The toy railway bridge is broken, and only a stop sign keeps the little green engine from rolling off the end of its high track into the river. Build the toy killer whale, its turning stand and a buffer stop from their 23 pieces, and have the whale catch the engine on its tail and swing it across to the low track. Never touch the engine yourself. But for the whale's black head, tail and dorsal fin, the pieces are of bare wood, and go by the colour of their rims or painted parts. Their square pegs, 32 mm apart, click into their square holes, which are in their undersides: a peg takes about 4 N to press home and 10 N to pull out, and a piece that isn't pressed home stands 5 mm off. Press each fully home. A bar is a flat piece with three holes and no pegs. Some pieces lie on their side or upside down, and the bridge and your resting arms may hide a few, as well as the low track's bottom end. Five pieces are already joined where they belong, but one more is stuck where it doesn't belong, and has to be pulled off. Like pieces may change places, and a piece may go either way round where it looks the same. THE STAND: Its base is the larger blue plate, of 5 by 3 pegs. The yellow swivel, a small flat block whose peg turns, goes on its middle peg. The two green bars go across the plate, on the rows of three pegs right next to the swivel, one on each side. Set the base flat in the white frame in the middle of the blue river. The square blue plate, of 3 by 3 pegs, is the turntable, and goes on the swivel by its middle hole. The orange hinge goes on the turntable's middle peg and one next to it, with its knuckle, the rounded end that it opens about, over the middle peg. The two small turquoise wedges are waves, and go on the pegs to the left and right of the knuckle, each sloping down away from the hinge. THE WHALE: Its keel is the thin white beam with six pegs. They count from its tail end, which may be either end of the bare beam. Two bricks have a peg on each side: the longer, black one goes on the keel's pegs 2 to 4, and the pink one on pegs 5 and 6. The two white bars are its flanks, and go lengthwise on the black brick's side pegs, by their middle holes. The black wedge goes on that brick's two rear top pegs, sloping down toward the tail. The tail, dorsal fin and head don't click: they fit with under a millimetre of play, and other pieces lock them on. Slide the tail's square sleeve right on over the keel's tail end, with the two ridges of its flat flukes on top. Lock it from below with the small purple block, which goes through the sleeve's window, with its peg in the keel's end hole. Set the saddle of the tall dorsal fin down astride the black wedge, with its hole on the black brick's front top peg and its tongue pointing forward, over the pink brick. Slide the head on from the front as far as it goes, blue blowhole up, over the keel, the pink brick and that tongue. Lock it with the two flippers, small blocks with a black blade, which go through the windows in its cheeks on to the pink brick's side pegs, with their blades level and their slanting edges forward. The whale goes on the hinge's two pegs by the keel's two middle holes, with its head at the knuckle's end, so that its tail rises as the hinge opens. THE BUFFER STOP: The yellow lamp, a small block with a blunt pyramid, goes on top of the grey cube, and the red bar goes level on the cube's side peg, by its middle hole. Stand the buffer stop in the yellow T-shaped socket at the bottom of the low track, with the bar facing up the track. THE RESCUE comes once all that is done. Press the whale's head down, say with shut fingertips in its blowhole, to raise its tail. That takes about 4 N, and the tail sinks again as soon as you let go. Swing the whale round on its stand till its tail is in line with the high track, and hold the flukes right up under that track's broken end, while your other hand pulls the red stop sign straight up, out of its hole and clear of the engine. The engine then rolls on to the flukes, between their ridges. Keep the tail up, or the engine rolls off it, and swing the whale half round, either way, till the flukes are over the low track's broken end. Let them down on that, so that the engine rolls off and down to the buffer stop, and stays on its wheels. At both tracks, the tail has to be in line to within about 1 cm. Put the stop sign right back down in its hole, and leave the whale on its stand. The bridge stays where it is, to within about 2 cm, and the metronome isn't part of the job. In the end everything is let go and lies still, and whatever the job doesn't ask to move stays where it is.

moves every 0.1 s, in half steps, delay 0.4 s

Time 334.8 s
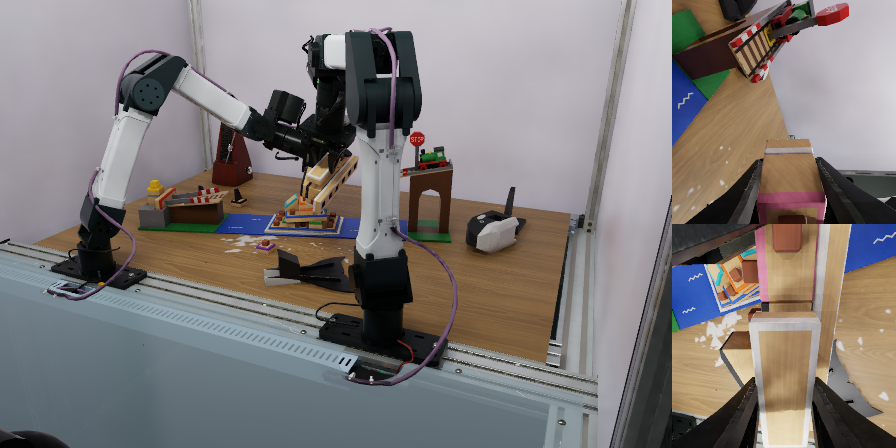C521 R492576527489594533590523463031 L506578550590524463511406467031

R503500500501498501490
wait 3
R499494501
R500496500
R500496500
R500496500
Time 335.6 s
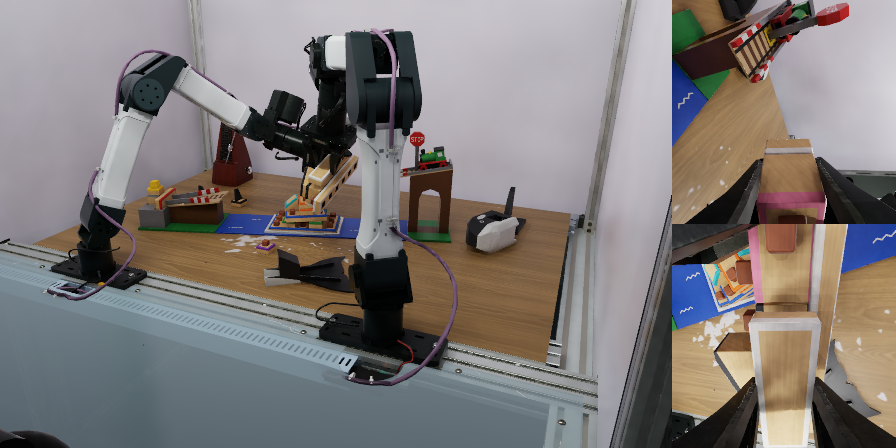C521 R493576527489594532590523463031 L506578550590524463511406467031

R501494499
R501494499
R501494499
R501496499
R500496497
R500496497
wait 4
